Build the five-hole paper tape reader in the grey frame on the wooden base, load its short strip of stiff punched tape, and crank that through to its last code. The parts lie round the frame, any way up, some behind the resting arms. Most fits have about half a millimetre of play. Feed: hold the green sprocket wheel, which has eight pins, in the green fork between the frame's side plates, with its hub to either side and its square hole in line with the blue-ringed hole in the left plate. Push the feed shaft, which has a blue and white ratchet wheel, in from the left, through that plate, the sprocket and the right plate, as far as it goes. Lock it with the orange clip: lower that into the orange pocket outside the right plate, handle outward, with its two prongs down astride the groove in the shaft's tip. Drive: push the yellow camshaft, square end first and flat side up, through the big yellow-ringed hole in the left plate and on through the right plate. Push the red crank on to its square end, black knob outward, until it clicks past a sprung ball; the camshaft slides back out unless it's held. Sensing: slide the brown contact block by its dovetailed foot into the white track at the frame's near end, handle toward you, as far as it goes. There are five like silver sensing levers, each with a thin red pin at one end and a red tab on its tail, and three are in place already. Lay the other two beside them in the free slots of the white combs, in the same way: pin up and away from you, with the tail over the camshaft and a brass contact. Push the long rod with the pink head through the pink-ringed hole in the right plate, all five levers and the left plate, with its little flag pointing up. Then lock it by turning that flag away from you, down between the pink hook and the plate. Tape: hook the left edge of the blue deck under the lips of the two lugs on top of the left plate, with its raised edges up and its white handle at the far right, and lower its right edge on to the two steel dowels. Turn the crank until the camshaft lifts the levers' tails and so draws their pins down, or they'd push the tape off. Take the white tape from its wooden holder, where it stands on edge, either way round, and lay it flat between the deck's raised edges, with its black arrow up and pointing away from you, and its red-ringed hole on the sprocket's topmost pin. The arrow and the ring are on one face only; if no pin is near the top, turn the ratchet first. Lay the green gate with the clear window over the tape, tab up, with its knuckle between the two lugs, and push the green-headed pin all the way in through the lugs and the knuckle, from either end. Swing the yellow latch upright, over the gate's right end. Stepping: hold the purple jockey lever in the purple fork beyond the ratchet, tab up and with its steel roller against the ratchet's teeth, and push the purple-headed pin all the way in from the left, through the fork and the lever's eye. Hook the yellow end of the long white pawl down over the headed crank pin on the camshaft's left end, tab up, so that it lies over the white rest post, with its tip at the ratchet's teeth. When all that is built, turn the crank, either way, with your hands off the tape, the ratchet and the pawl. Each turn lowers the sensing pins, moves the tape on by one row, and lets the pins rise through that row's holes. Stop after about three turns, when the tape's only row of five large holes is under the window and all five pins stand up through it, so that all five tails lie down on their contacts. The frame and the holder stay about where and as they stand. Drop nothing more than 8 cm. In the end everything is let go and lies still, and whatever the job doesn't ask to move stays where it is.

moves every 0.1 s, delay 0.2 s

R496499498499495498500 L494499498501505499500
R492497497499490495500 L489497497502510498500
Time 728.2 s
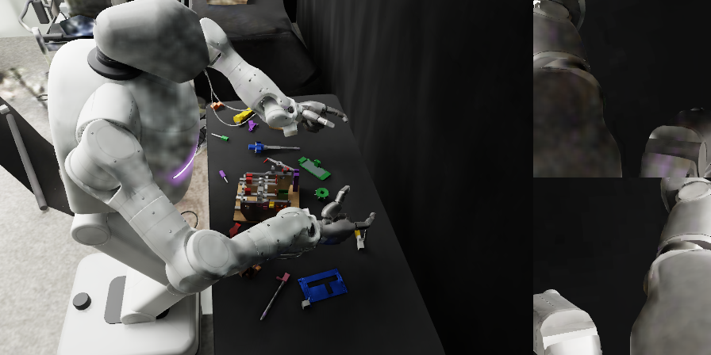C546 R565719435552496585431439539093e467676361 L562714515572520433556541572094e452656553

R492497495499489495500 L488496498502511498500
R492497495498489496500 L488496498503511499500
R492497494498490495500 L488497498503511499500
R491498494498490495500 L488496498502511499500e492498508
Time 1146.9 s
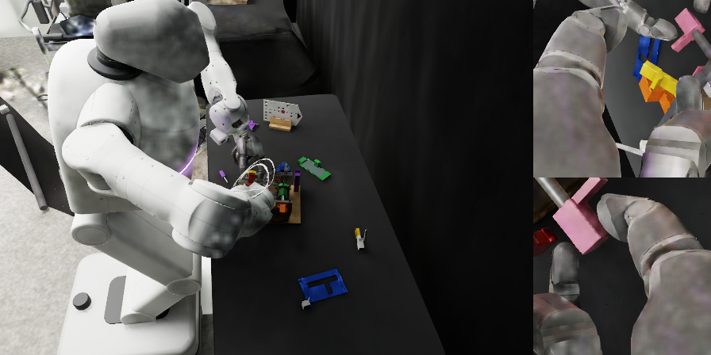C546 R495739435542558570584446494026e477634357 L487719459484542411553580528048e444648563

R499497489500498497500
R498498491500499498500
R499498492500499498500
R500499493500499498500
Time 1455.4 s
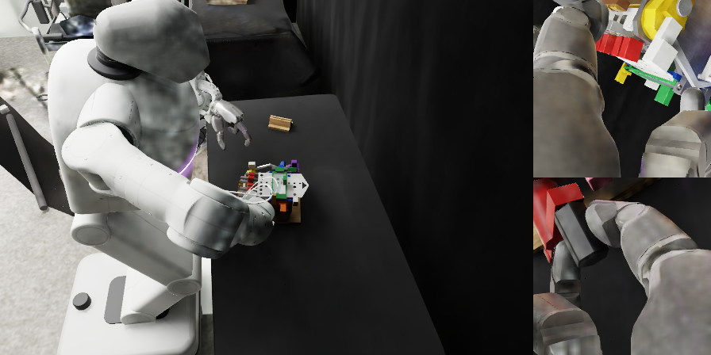C546 R490736436529543585587450496014e476633355 L474731510516577438598483505067e408640575

R492500499e495504493
R492502499
R488504500
R491504500
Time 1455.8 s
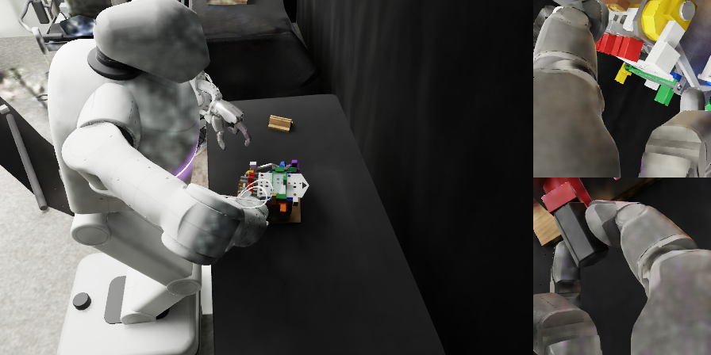C546 R486736436529543585587450496014e475634353 L474731510516577438598483505067e408640575

R493506500
R491508500
R494507500
R496508500
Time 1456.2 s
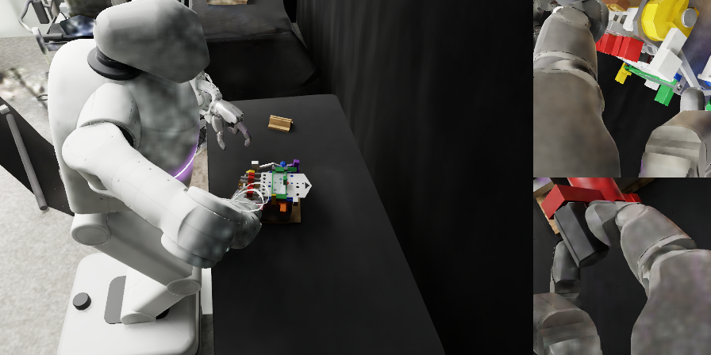C546 R481739436529543585587450496014e475635353 L474731510516577438598483505067e408640575

R496512500
R497509500
R499509499
R501513499
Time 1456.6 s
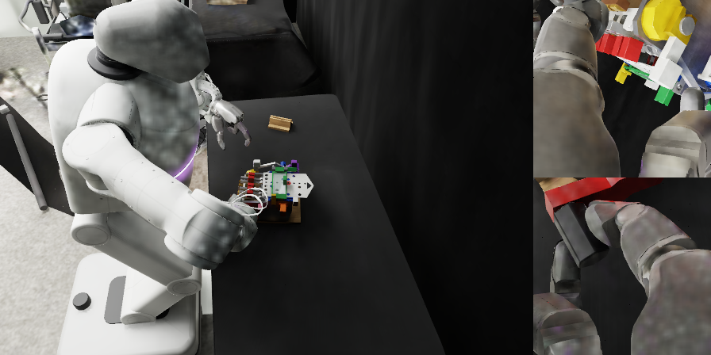C546 R479742436528543585587451496014e476638354 L474731510516577438598483505067e408640575

R501510500
R503509500
R506511500
R505508500
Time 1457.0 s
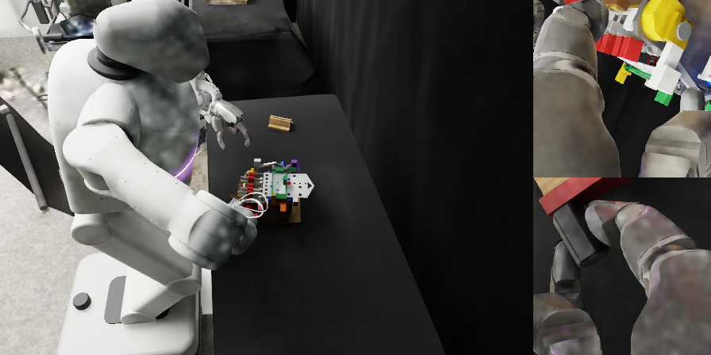C546 R480747436528544585587451496014e477641356 L474731510516577438598483505067e408640575

R506507500
R510509500
R508506500
R509503500
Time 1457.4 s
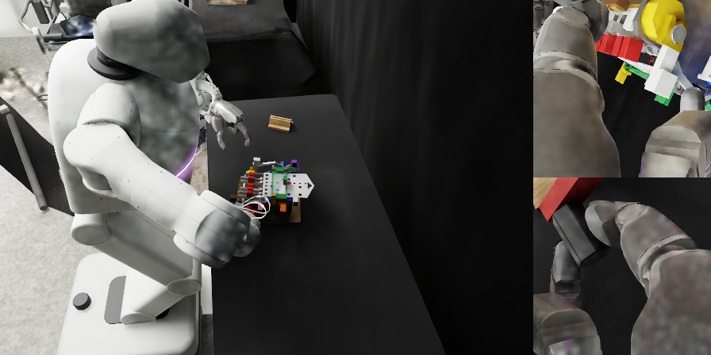C546 R482750436528544585587451496014e478643357 L474731510516577438598483505068e408640575

R513503500
R510502501e499504500
R509500501e499503498
R511499500
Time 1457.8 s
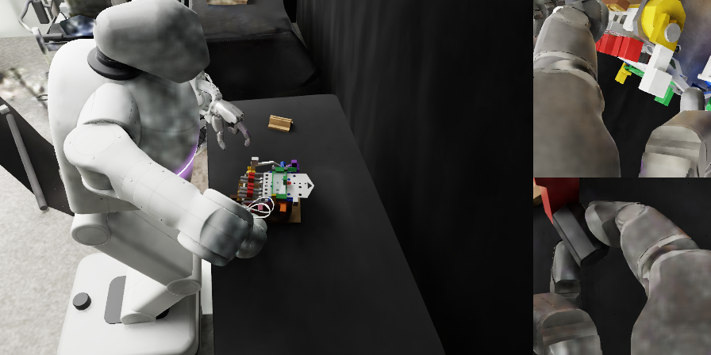C546 R486752436528544585587450497014e479644359 L474731510516577438598483505068e408640575

R510498501
R511495501
R513492500
R512489501
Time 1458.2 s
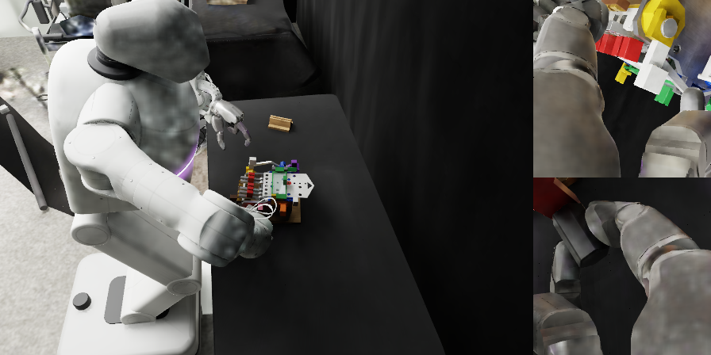C546 R491752435529544585587450497014e479644359 L474731510516577438598483505068e408640575

R510487501
R506485501
R503485501
R501492501
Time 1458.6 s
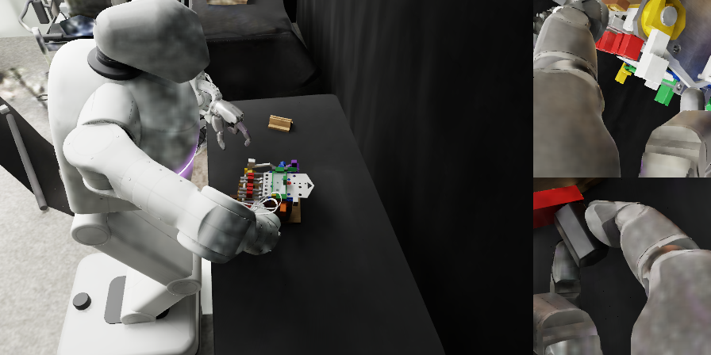C546 R495746435529544585586450496014e479641359 L474731510516577438598483505068e408640575

hold
hold
hold
R498493500
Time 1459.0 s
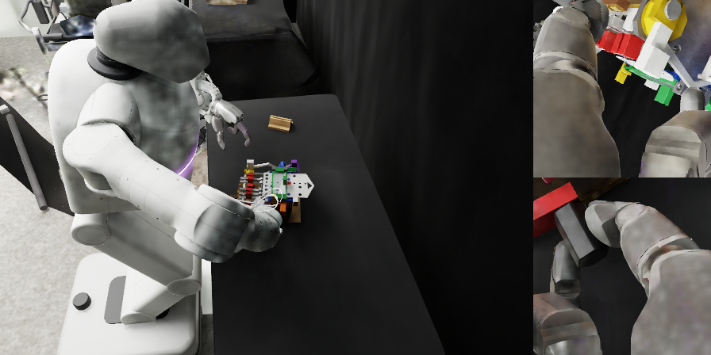C546 R496744436529543585586450496014e478639357 L474731510516577438598483505068e408640575

R497487500
R494486500
R492487500
R490491500
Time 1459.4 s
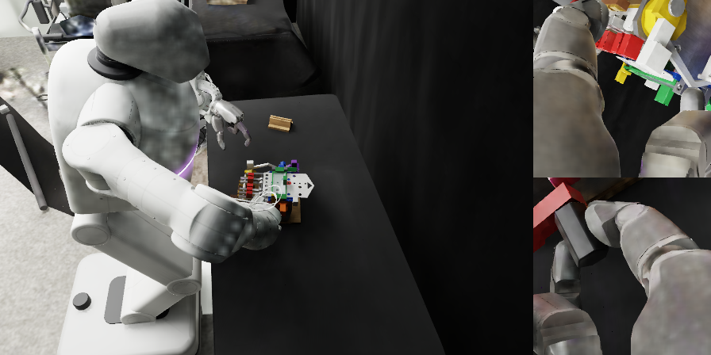C546 R494740436529543585586450496014e477637356 L474731510516577438598483505068e408640575

R489493500
R492496499
R492499499
R489499500
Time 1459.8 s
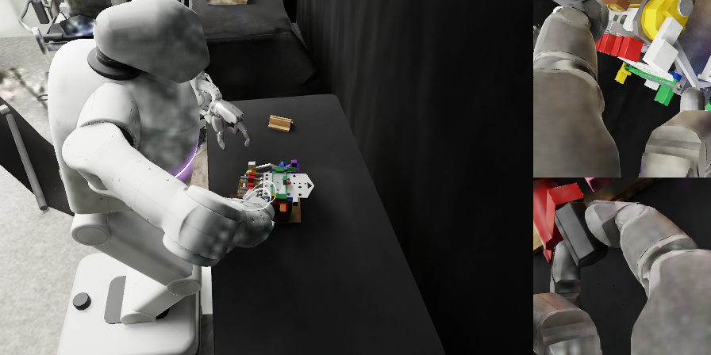C546 R490736436529543586587450496014e475635353 L474731510516577438598483505068e408640575

R491500500
R492502499
R490504499
R492504500e496506495
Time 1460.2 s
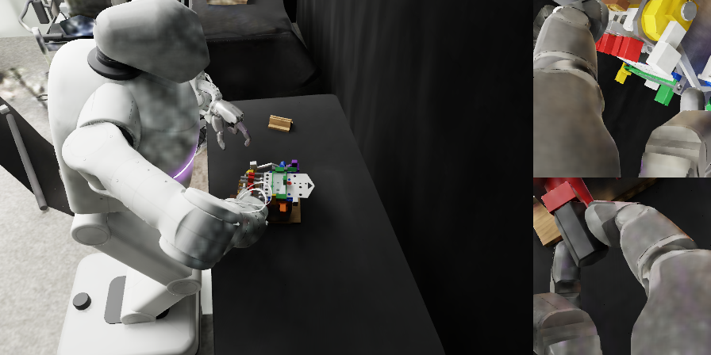C546 R485736436529543586587450496014e474635352 L474731510516577438598483505068e408640575

R493506500e497508496
R492509500
R495506499
R497508499
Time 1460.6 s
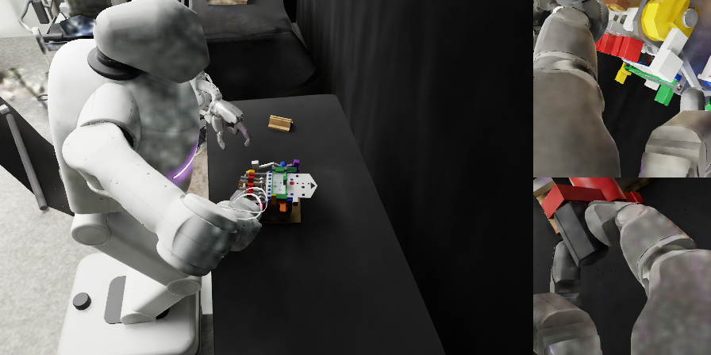C546 R481739436528543585587451496014e473638351 L474731510516577438598483505068e408640575

R496512500
R497509500
R500509500
R501512500
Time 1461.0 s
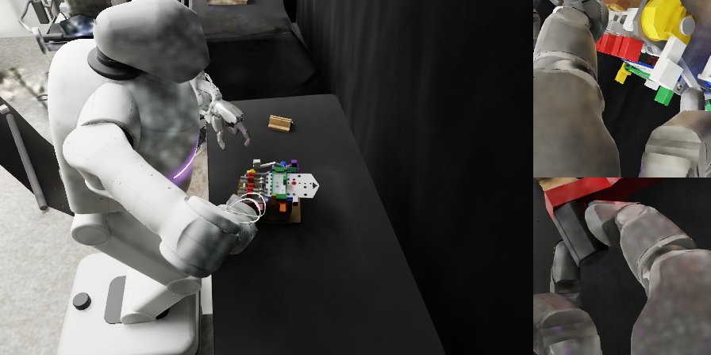C546 R479742436528544585587451496014e474640352 L474731510516577438598483505068e408640575

R502509500
R504509500
R507512500
R505508500
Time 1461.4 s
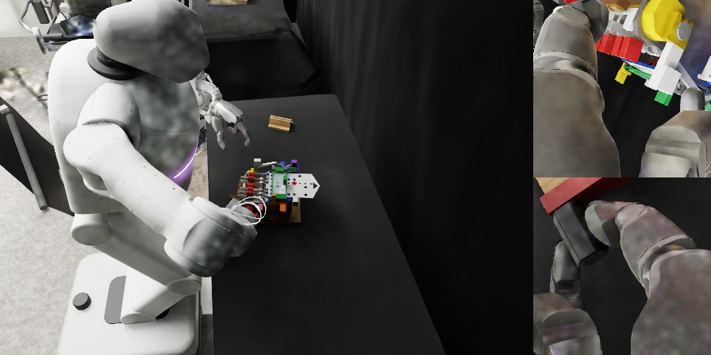C546 R479747436528544585587451497014e475643353 L474731510516577438598483505068e408640575

R507506500
R511508500
R509506500
R510503500
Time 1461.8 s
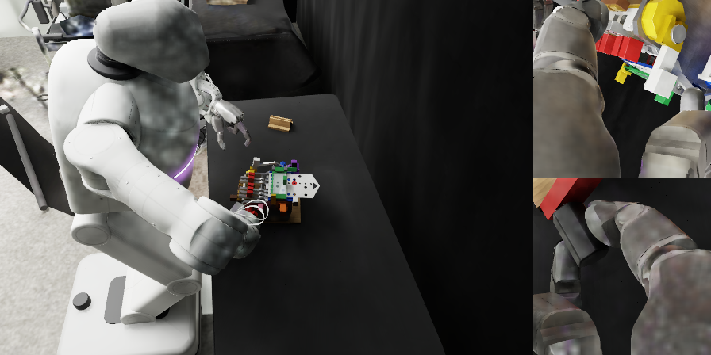C546 R482751436528544585587451497014e477645356 L474731510516577438598483505068e408640575

R513503500
R510502501
R510500501
R512498501
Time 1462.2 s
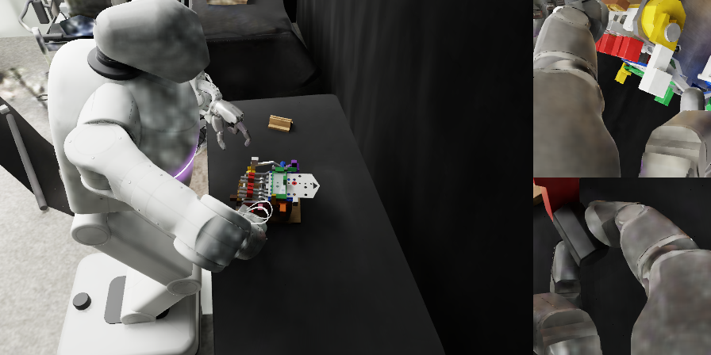C546 R486752435529544585587450497014e478645357 L474731510516577438598483505068e408640575

R511498501
R512495501
R513492500
R512489501
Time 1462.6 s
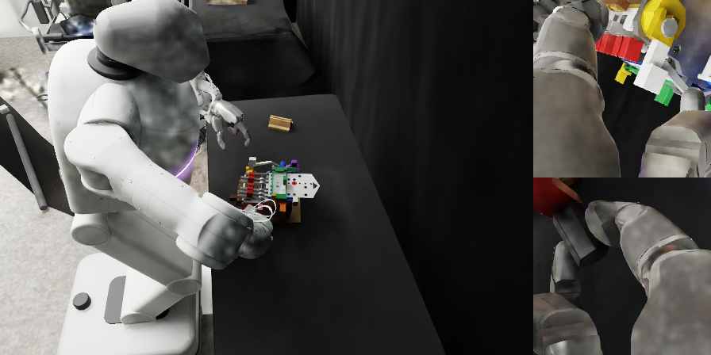C546 R491752435529544585587450497014e478645358 L474731510516577438598483505068e408640575

R510487501
R507485501e495494492
R504485501e494494491
R501491500
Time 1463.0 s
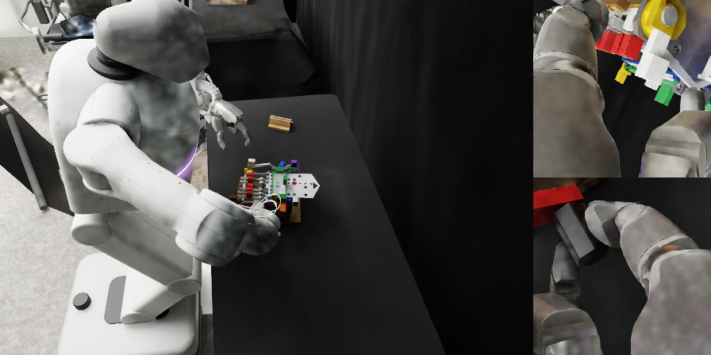C546 R495746435529544585586450496014e478642357 L474731510516577438598483505068e408640575

R500498500
hold
hold
hold
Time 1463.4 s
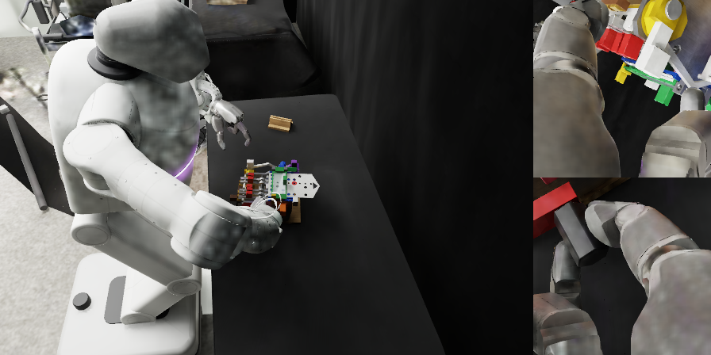C546 R496744436529543585586450496014e477641356 L474731510516577438598483505068e408640575

hold
R498493500
R497487500
R494486500
R492487500
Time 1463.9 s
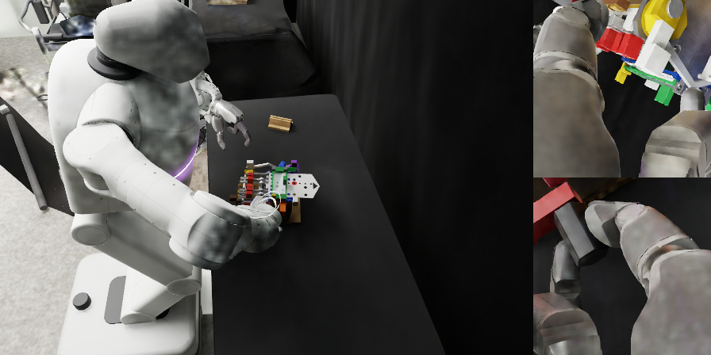C546 R495741436529543585586450496014e476639354 L474731510516577438598483505068e408640575

R490490500
R489493500
R492496499
R491499499
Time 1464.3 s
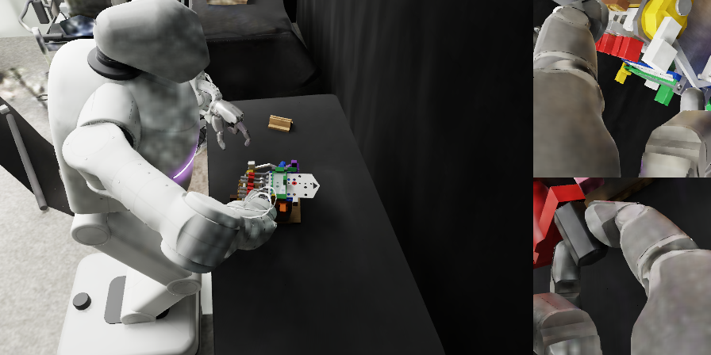C546 R491736436529543585586450496014e474637351 L474731510516577438598483505068e408640575

R488499500
R492500500
R492502499
R489504499
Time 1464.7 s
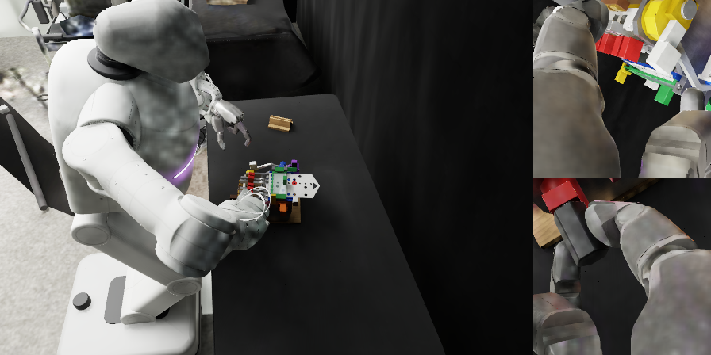C546 R487736436528543586587450496014e472637350 L474731510516577438598483505068e408640575

R492504500
R494506500
R492508500
R494506499
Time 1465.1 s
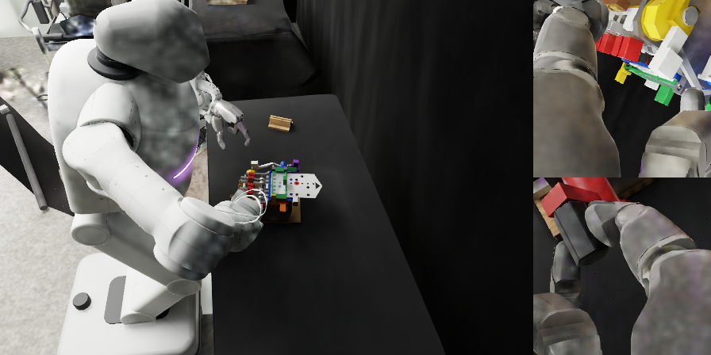C546 R482738436528543586587451496014e472638349 L474731510516577438598483505068e408640575

R496508499
R496512500
R498509500
R501509500e500508500
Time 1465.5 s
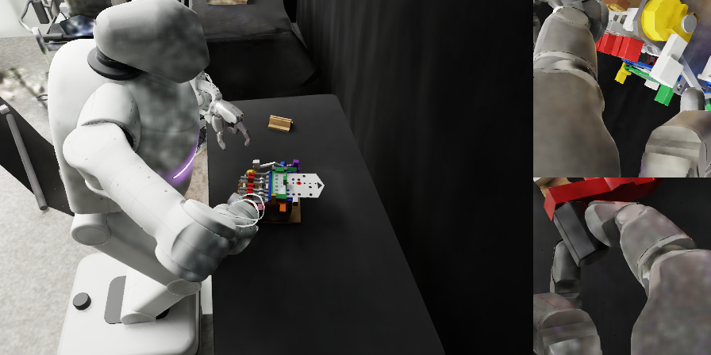C546 R479742436528544585587451496014e472641350 L474731510516577438598483505068e408640575

R502512500e501511502
R501509499
R504509500
R507511500
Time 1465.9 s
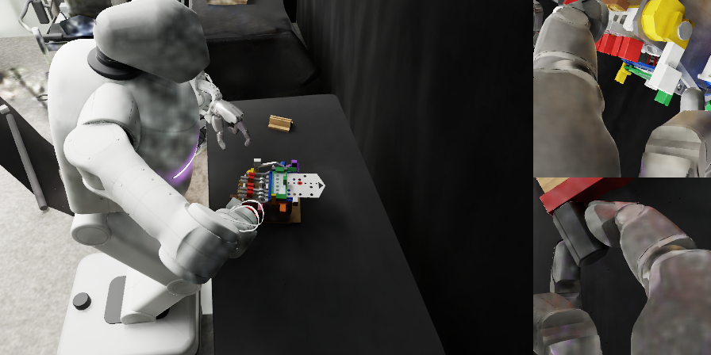C546 R479746436528544585587451497014e473644351 L474731510516577438598483505068e408640575

R505508500
R507506500
R511508500
R509506501
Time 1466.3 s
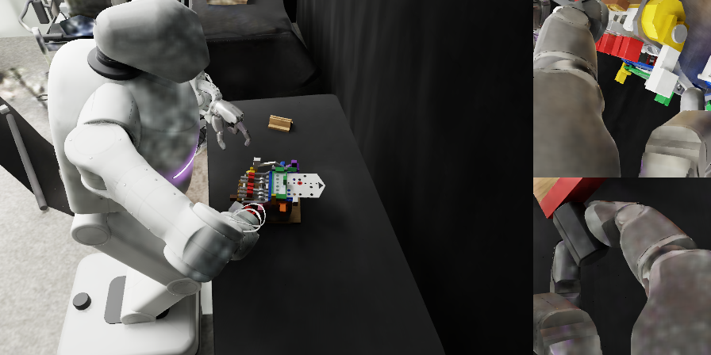C546 R481750436528544585587451497014e475646353 L474731510516577438598483505068e408640575

R510503501
R513503500
R510502500
R510499501
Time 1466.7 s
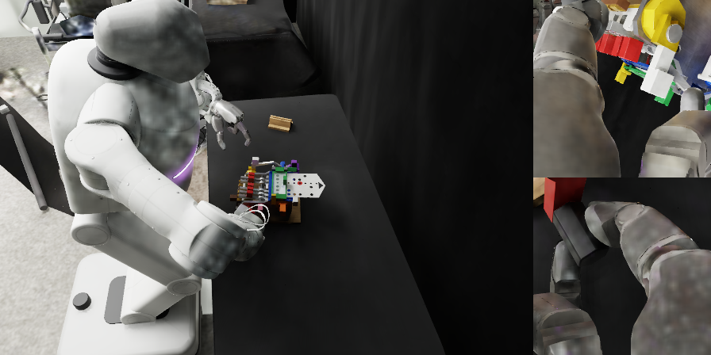C546 R485752435528544585587451497014e476647355 L474731510516577438598483505068e408640575

R512498501
R511498501
R512495501
R514492500
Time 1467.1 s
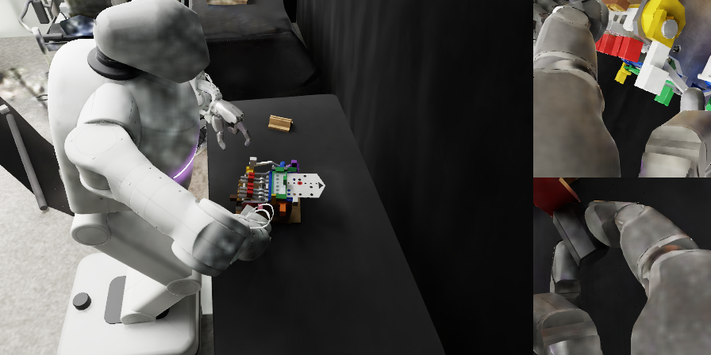C546 R489752435528544585587450497014e477647356 L474731510516577438598483505068e408640575

R512488501
R510486501
R507485501
R504485501
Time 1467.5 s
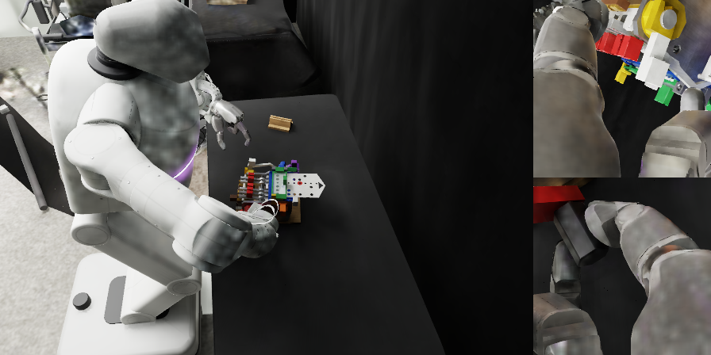C546 R495748435529544585586450497014e477644356 L474731510516577438598483505068e408640575

R501491501
R500497500
hold
hold
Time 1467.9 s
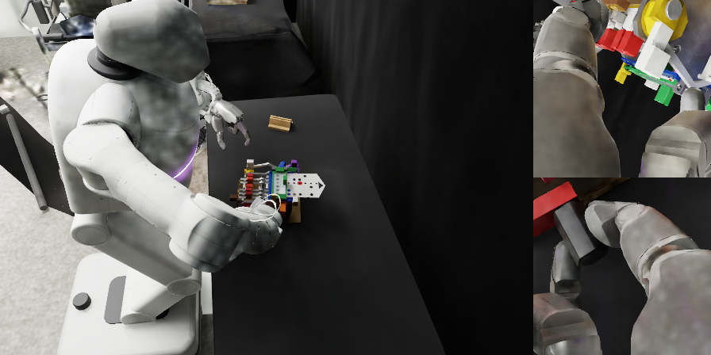C546 R496744436529543585586450496014e476642355 L474731510516577438598483505068e408640575

hold
hold
R500500499
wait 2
R501500499500500500523
R501500500500500500523
R500501500500500499517
hold
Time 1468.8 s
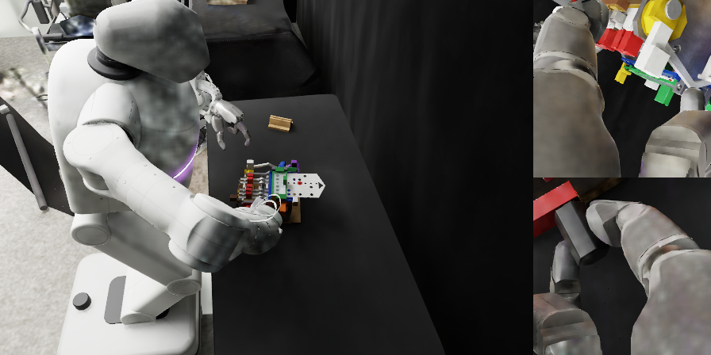C546 R495744435528544585587450496030e476642355 L474731510516577438598483505068e408640575

hold
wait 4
R500499498
R499498497
R498494493
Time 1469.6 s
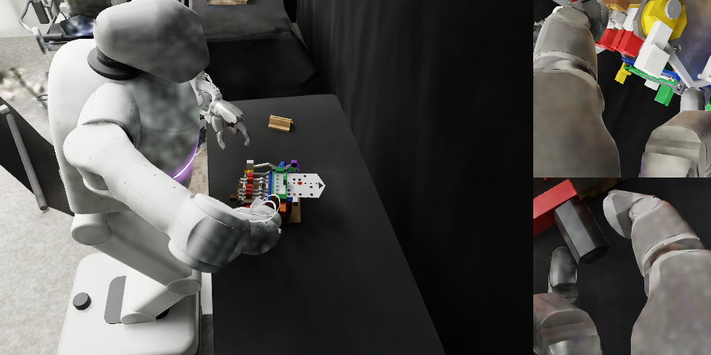C546 R495744435529543585586450496032e476641354 L474731510516577438598483505068e408640575

R496491489
R496487488503497497500
R496484489506495494500
R496481492507494492500
